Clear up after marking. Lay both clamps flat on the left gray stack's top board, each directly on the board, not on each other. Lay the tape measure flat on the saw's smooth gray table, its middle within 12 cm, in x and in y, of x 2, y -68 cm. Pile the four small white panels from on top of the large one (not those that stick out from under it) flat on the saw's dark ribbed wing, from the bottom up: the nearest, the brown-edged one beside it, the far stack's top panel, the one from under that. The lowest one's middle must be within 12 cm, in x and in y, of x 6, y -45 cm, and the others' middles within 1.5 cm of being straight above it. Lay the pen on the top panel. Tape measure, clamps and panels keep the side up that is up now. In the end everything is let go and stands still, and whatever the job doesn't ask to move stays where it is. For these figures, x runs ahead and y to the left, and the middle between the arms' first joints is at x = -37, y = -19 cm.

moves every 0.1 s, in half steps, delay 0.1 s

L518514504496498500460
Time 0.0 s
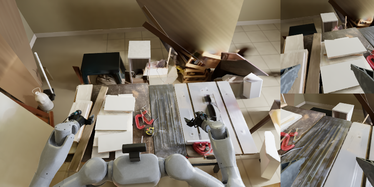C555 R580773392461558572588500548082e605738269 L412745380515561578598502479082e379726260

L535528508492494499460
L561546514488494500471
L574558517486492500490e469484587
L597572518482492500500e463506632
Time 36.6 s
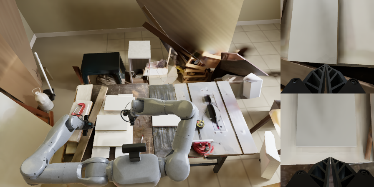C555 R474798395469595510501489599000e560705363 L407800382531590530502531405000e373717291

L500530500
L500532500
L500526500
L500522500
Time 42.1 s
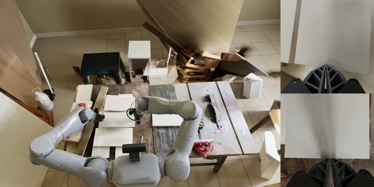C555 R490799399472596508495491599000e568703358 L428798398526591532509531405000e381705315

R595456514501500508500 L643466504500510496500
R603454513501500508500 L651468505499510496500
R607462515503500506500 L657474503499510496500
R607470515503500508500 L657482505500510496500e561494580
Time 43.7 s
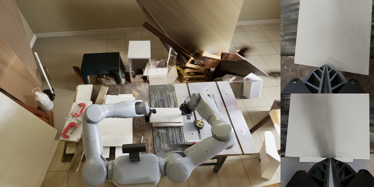C555 R577804408472596509498490599000e602713331 L515804408526591531505531405000e433710360

R496534501501498506500 L543532491501506494500e533514506
R486530500499498506500 L533528490501506494500
R480522501501498506500 L527520491499504494500
R477514503501498506500 L525512491499504494500
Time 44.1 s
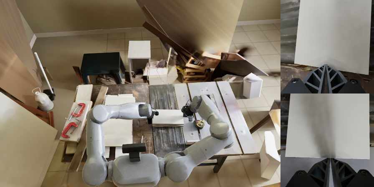C555 R579811408472596509498490599000e601715333 L518811408527591531505531405000e438714361

R475502503501496506500 L525502491501504494500
R475496503501496506500 L525496491500504496500
R477492505501498506500 L525494491500506496500
R477490505501498506500 L526492489499506494500
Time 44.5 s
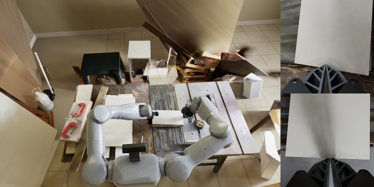C555 R579813408472596508498491600000e601716334 L518812409527591532504531405000e439715361

R475490505501498506500 L524492489499504494500
R475492505501498506500 L524492489499504494500
R475492505501498506500 L524492489499504494500
R475490505503498506500 L524492489499504494500
R490496503501498504500 L511496495500502496500
R504502500500500500500 L496498501500500500500
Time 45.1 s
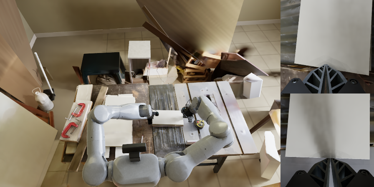C555 R579813408472596509498490600000e601715334 L518812408527591531504531405000e438714361

R514498500 L488494500
R522492501 L478490501
R518476504 L480474501
R507460505 L490460503
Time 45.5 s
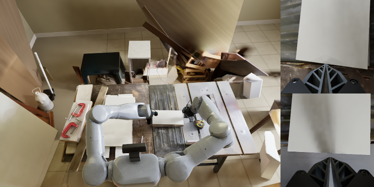C555 R582811407472596507497492600000e601715334 L515810408527591531504531405000e436712360

R480452512 L477448509
R458450517 L454446514
R422462527 L420456528500500500500
R401476532 L397470536498502500500
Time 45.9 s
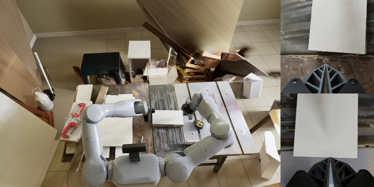C555 R574803410472596509499491600000e599712335 L507800410528591530503530405000e429706357

R385486532500500502500 L376474541498500500500
R379490533 L370472542496500500500
R375490535 L368474542
R373490533502500500500 L367476546498500500500
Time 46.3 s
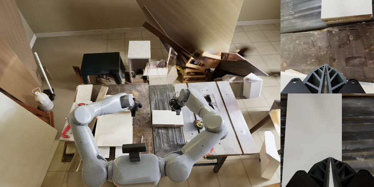C555 R550799417471595509500491600000e591709344 L482795418529592526501527404000e416702351

R375490533e445500554 L368482542
R375490531 L365486546498498500500
R375492535500500502500 L368492542496500500500
R375492535 L368496544498500500500
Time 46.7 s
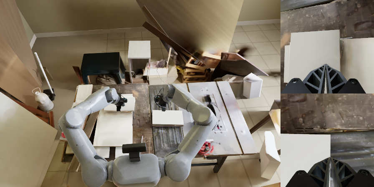C555 R524797424470595510502490600000e578708354 L456792426531592523498525403000e407702347

R383492532 L374502539496500500500
R389492531502500500500 L381506536
R404492528 L395506531498498500500
R414494524 L408508527
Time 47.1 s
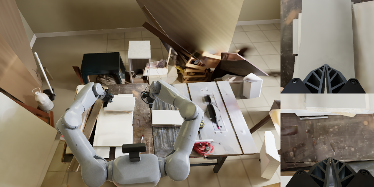C555 R503795431470595511502490599000e564709363 L433792433532592520497523403000e404707347

R429496519500502500500 L423506523498500502500
R440496515 L433506518
R454496512 L454504514
R463496509 L466504512498500500500
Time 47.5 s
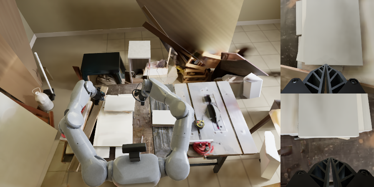C555 R491794434470595511503490599000e554711366 L420793437531593520497522402000e405713349

R481500506 L483502506e503522508
R492500501 L494504503
hold
hold
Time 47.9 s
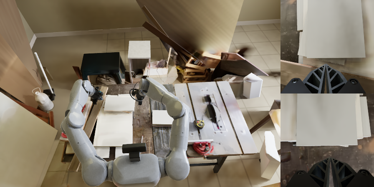C555 R488794434470595511503490599000e551712367 L418793438532593519496521402000e405716350

hold
hold
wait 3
R496510503500498502500 L502510496500496500500
R491520505 L503518490
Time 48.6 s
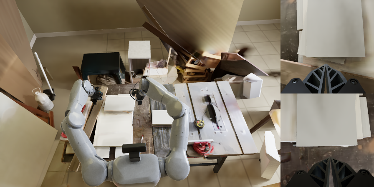C555 R488794435469594511503489599000e550712367 L418794438531593519498521402000e404716350

R490526501500496500500 L506522487500496500500
R488526500500494500500 L503522490
R490526501 L507524493500498500500
R494526499 L506524497
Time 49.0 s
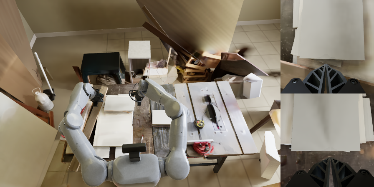C555 R485799435468594510501490599000e548715368 L419799436531593520500521402000e403716349

R496522500 L507522495
R496518500 L504518497
R494510501 L508510499
R492504501 L510506499
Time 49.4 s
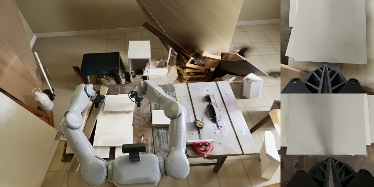C555 R484802435469594510501490599000e546717369 L420802435531593520501521402000e403716349

R488502499 L514502500
R488502499 L518500500
R480500500 L524498503
R474500499 L530498504
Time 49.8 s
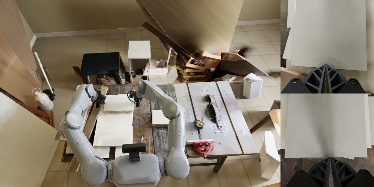C555 R483802436469595510501489599000e545718369 L421803435530593520502521402000e403716349

R476500495 L528498501
R479498491 L528496499
R479498489 L528496499
R479498489 L528496499
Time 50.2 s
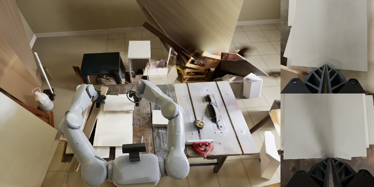C555 R482803437471595511502489599000e544718369 L421803435528594521502521402000e403715349

R479498489 L528496499
R479498489 L528496499
R481498490 L528496499
R481498490 L528496499
R479484489 L530482500
R477470489 L532468500
R496460485500494504500 L549460496
R512458481500494504500 L565460492500504496500
R539468475500496504500 L593470483501504494500
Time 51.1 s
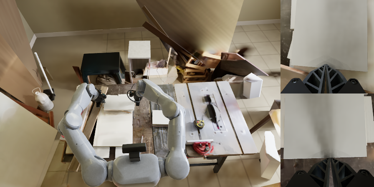C555 R486798435471595510501490599000e548715368 L424798434527594520503520402000e403712348

R560476471500496504500 L613478480503504494500
R581480468499496506500 L633482470501508492500
R591478467501496506500 L643480465501508494500
R601478462501496506500 L654480461501506494500
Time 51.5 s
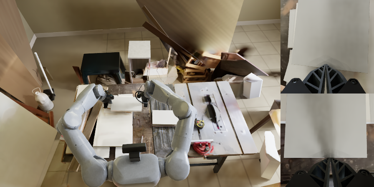C555 R504796430472595510500490599000e563710362 L442796429527594521505521402000e405707347

R608480461499496506500 L660482458501508494500
R612484460499496506500 L663486456499508494500
R612488460501498506500 L663490454499508494500
R608494459501498506500 L659496453501508494500e545506526
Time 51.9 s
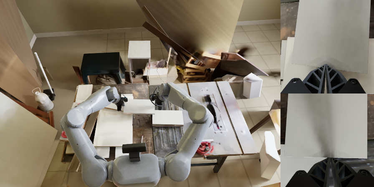C555 R531796422472596510499490599000e581707352 L469795423527594522505521402000e411704350

R604498461499496508500 L655504451501506494500e549514530
R595502464499496508500e566524442 L647508452499506494500
R589504469501498506500e557526445 L639508455499508496500
R576504471501498506500 L624508459499506496500
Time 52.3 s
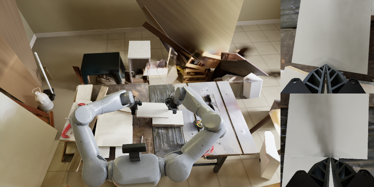C555 R555798415472595509498490599000e594710341 L493797416527594522506521403000e421706355

R568504472501498506500 L618508460499506494500
R559502477501498506500 L609506465499506494500
R553502480501498506500 L603504464499506494500
R540504485501496506500 L591506469499506494500
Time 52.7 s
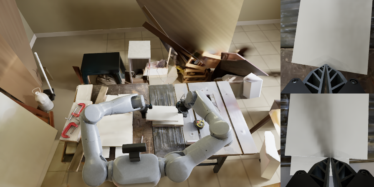C555 R572801410472596509498490599000e601714333 L510800411527594522506521402000e431710359

R532506486501496506500 L582508472499506494500
R511514491501498506500 L561516477499506494500
R495524495501498506500 L543522481499506494500
R482522498501496506500 L532518486499504494500
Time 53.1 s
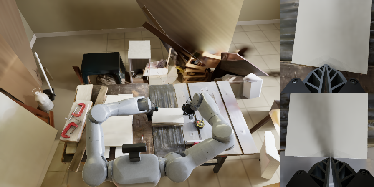C555 R579805408471595510498490599000e603716331 L517805409527594522506521402000e437713361

R480516498499496506500 L530514488501506494500e516498500
R478504499499496506500 L528502489501506494500e514492500
R476496499499496506500 L526494489501506494500
R476496499501496506500 L526492489499504494500
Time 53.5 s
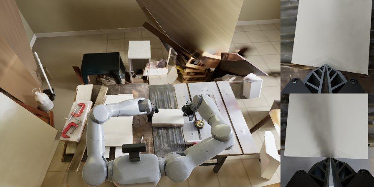C555 R579808408471595509498490599000e603717332 L517808409527594522505521402000e439714361

R476496499501496506500 L526492489499504494500
R476496499501496506500 L526492487499504494500
R476494499499496506500 L526492487499504494500
R476494499499496506500 L526492487499504494500
R476496497501496506500 L526492487499504494500
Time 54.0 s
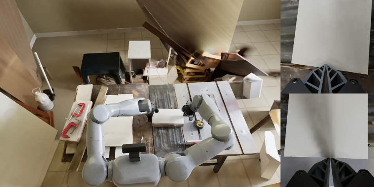C555 R579808408471595509499490599000e603717332 L517808409527594522506521402000e439714361

R476494497501496506500 L526492487499506494500
R476494497499496506500 L526492487499506494500
R476494499500496504500 L526492489499504494500
R476494499500496504500 L526492489501504494500
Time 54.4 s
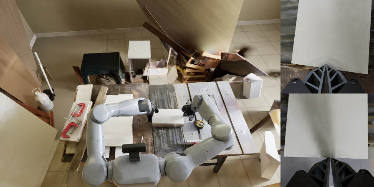C555 R579808408471595509499490599000e603717331 L517808409527594522505521402000e439714361

R476494499501496506500 L526492489501504494500
R476494499501494506500 L526492487499504494500
R476494499501494506500 L526492487499504494500
R476494499501496506500 L526492487499504494500
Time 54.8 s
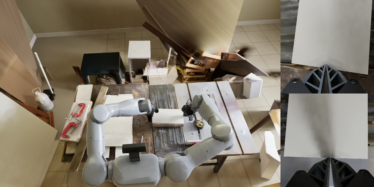C555 R579808408471595509499490599000e603717332 L518808409527594522505522403000e439714361

R476494499499496506500 L526492487499504494500
R488498499500498504500 L511496495498502498500
R502502500500500500500 L496498501498500500500
R512498500 L488494502
R522492499 L478490501
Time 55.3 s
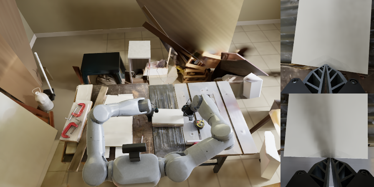C555 R580808408471595509498490599000e603717331 L517807409528594521505520402000e438713361

R518476500 L482474502
R506460501 L494458499
R477454509 L476454511504502499500
R452454514502502502500 L451458520e468458482
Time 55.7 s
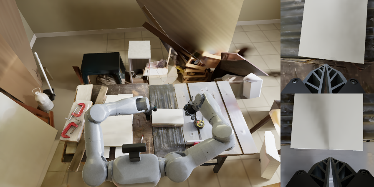C555 R581802409471595509500490600000e603715331 L513801409528593522504521402000e433709359

R419472520500504502500 L413476534506504501500e450466478
R398490526500504500500 L392490541508508501500
R380500523500502500500 L375502545506506499500
R374502523500504500500 L373500547506506499500
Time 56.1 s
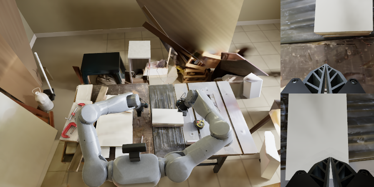C555 R561798414470595511505490599000e598712337 L493798417530592524499526403000e422704355

R372502524500504500500 L369500548506506499500
R370502524498504500500 L369498550508506499500
R370504522498504500500 L369500550508506499500
R372504524500504498500 L371498548508506499500
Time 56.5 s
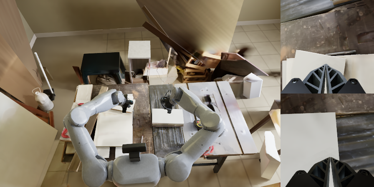C555 R535797420470595513511490599000e588710348 L467798427533590527492531405000e411705350

R374504525500504498500 L369500548508506499500
R372504526500502500500e429516556 L369502548506506499500
R380504523500504500500e429522552 L375504545506506501500
R387504520 L384504544506504501500
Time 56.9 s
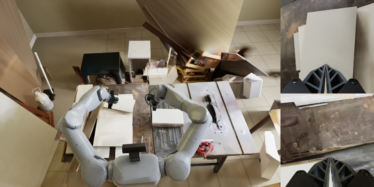C555 R510797426471595515517489598000e574711358 L442797436536589529486536408000e404710348

R399504518500502500500 L399504538504504499500e487542504
R411502517500504500500 L409504535506504501500e493544507
R426504513 L428502529
R436502512500502500500 L438502525504502499500
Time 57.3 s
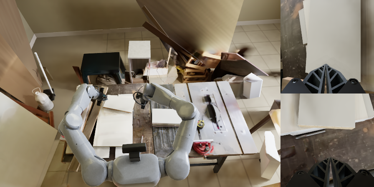C555 R492797430471595515519490598000e562714365 L423798443537588531483539409000e403717349

R452502510 L457500519
R463502507 L468502514502502500500
R482502502 L489500509
R492500499 L500502504
